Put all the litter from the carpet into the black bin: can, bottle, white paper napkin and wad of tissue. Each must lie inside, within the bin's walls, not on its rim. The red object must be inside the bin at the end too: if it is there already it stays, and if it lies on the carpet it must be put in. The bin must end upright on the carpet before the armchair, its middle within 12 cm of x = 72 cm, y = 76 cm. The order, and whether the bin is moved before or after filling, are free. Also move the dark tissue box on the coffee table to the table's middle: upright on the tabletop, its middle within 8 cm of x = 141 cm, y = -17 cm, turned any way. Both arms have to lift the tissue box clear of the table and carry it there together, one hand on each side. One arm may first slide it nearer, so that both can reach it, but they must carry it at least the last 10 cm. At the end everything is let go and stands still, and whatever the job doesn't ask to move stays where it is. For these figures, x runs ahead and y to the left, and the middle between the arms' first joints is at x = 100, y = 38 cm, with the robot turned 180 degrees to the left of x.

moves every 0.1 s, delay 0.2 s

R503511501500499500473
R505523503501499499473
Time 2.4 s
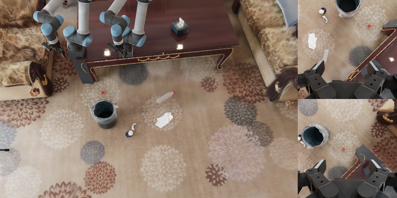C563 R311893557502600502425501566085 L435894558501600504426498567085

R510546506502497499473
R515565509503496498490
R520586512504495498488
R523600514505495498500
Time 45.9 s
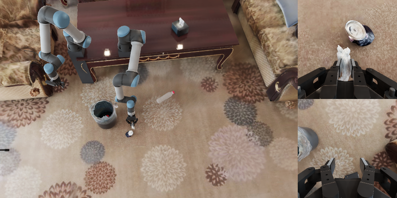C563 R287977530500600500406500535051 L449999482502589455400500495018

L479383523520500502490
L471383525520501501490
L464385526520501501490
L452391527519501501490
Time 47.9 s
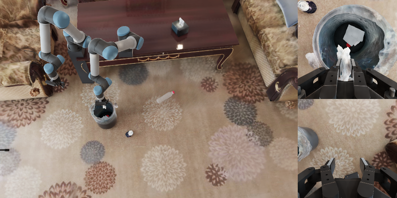C563 R287977530500600500406500535051 L381999507501600500400501495018

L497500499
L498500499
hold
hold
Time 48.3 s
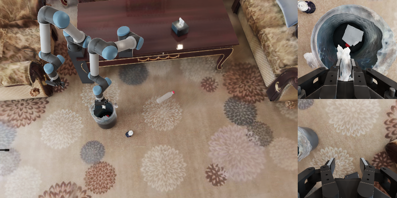C563 R287977530500600500406500535051 L380999507500600500400500495018

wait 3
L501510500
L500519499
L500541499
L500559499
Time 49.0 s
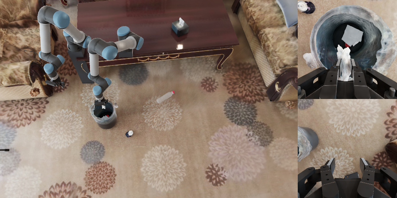C563 R287977530500600500406500535051 L379999507500600500400500495018

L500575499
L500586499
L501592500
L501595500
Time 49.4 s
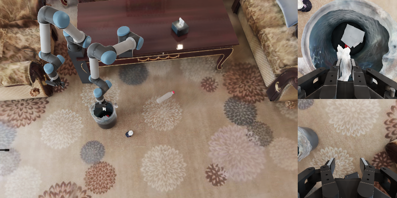C563 R287977530500600500406500535051 L379999507501600500400501495018

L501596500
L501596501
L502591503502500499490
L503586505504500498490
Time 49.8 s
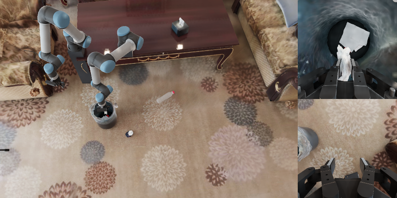C563 R287977530500600500406500535051 L379999506501600500400501495018

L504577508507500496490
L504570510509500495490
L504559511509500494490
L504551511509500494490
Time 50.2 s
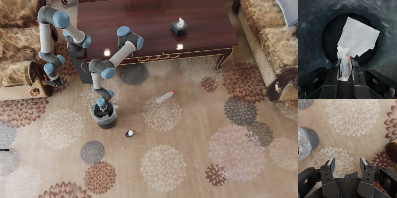C563 R287977530500600500406500535051 L379999507502600502400502495018

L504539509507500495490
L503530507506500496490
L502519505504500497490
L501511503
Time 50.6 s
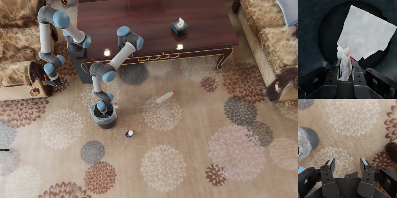C563 R287977530500600500406500535051 L380999510507599509400507496018

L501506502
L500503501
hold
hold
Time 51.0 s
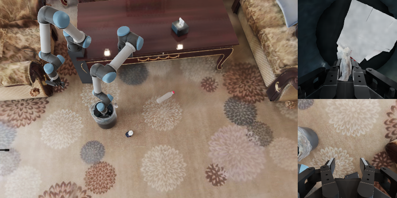C563 R287977530500600500406500535051 L381999511509599512401509496018

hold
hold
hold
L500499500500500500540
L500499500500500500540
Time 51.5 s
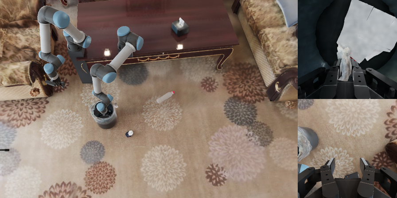C563 R287977530500600500406500535051 L381999511509599513401510496018

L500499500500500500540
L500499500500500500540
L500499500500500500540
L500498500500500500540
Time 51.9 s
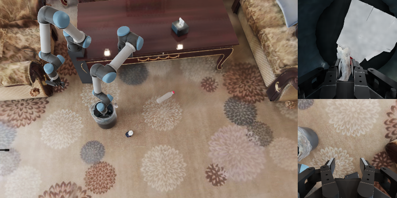C563 R287977530500600500406500535051 L381999511509599513401510496030

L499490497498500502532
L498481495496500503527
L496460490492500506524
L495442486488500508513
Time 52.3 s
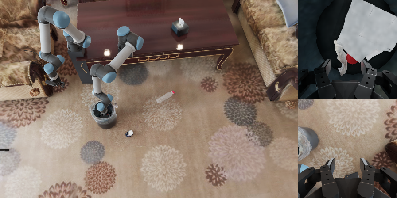C563 R287977530500600500406500535051 L381999511509599513401510496066

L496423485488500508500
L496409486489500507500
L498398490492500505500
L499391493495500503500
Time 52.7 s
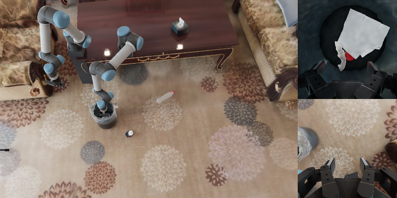C563 R287977530500600500406500535051 L380999509504600506400505496085

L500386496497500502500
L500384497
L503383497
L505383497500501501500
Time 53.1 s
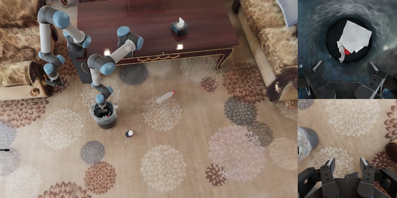C563 R287977530500600500406500535051 L379999507500600500400500496085

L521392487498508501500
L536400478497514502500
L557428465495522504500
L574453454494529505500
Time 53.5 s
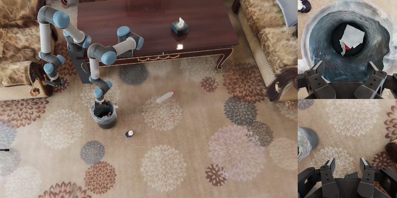C563 R287977530500600500406500535051 L381999505500600499400500498085

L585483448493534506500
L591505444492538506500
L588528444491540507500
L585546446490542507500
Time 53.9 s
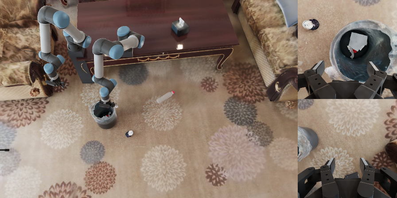C563 R287977530500600500406500535051 L396999496495600496402496520085

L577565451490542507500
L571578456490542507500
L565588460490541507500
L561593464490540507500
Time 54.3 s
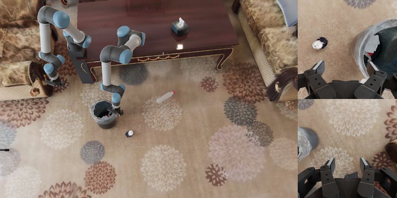C563 R287977530500600500406500535051 L416999482487599491415493552085

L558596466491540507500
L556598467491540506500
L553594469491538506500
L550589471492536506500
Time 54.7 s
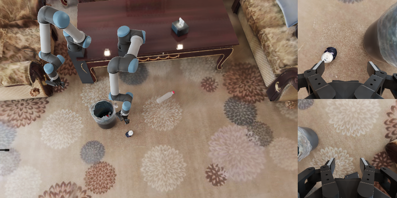C563 R287977530500600500406500535051 L429999473479597490434494575085

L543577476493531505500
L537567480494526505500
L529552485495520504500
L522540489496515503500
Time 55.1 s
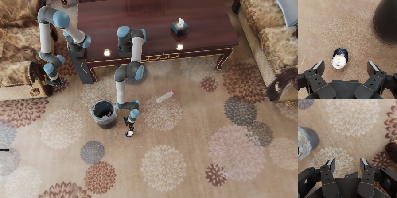C563 R287977530500600500406500535051 L442999465470595492464497593085

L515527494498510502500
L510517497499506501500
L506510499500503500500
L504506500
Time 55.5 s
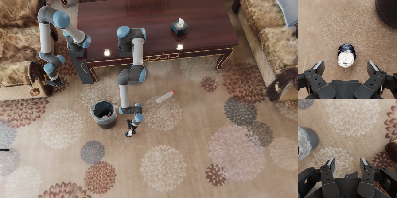C563 R287977530500600500406500535051 L447999461467594493478500597085

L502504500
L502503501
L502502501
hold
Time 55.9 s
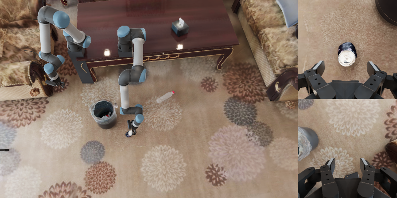C563 R287977530500600500406500535051 L448999461466594493480500598085

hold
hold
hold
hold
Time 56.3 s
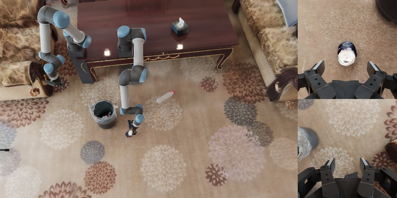C563 R287977530500600500406500535051 L449999461467594494480499598085

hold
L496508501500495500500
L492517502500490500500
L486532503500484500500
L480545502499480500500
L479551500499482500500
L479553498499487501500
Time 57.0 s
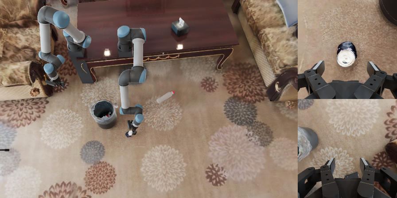C563 R287977530500600500406500535051 L448999462467594491473499596085

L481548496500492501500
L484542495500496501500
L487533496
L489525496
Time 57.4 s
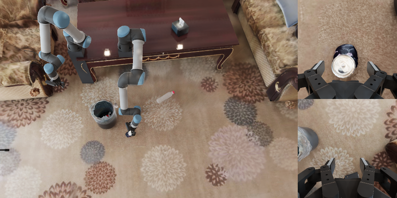C563 R287977530500600500406500535051 L443999462468594487461500592085

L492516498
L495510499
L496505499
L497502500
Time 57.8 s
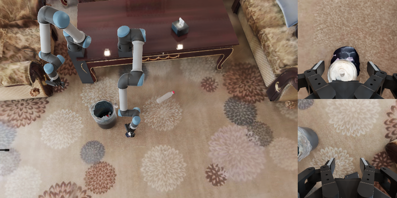C563 R287977530500600500406500535051 L441999461468594486460500592085

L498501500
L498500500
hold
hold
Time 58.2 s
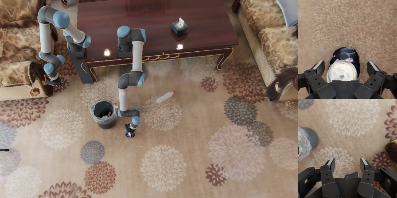C563 R287977530500600500406500535051 L440999461468594486460500592085

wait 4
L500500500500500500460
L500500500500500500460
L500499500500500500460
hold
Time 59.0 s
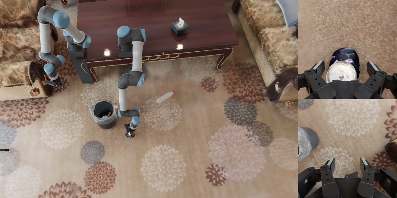C563 R287977530500600500406500535051 L440999461468594487460499592085

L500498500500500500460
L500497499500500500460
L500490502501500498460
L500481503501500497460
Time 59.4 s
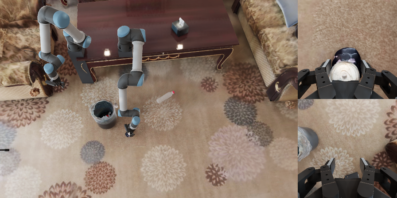C563 R287977530500600500406500535051 L440999461468594486460500592059

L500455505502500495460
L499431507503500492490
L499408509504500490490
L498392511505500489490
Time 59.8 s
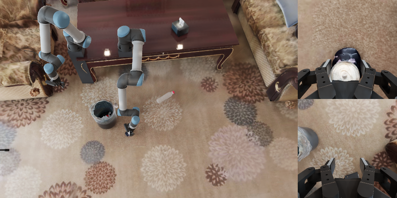C563 R287977530500600500406500535051 L440999462470595488460499592058

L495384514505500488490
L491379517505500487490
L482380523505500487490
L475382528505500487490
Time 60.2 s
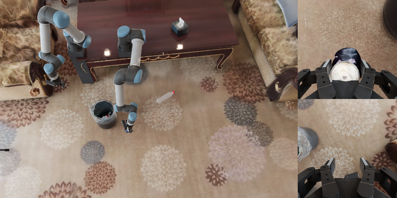C563 R287977530500600500406500535051 L439999464478597492460499592058

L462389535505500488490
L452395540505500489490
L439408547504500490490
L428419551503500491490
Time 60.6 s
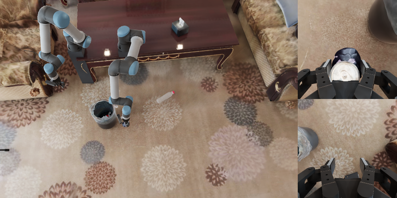C563 R287977530500600500406500535051 L433999470489599496460499592058

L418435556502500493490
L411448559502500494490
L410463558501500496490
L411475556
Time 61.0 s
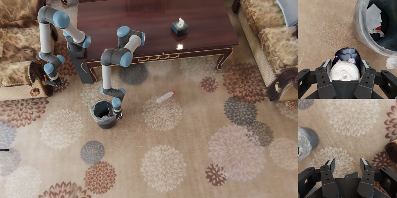C563 R287977530500600500406500535051 L417999483496600499460499592058

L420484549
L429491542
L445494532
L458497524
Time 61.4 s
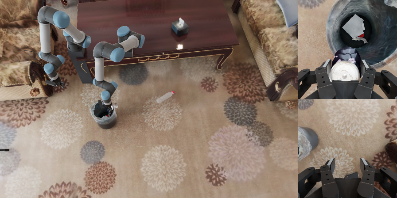C563 R287977530500600500406500535051 L396999496499600500460499592058

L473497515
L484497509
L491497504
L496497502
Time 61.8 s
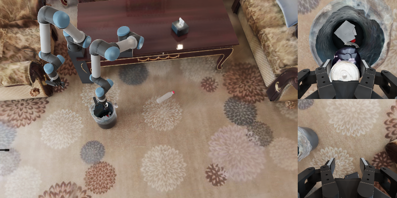C563 R287977530500600500406500535051 L385999503499600500460500592058

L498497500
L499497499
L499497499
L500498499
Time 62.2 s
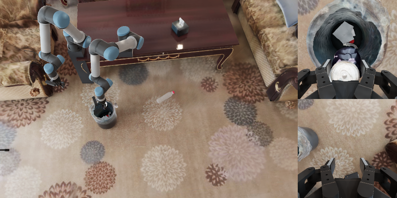C563 R287977530500600500406500535051 L384999504499600500460500592058

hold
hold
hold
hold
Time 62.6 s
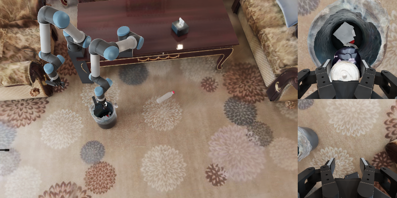C563 R287977530500600500406500535051 L384999504499600500460500592058

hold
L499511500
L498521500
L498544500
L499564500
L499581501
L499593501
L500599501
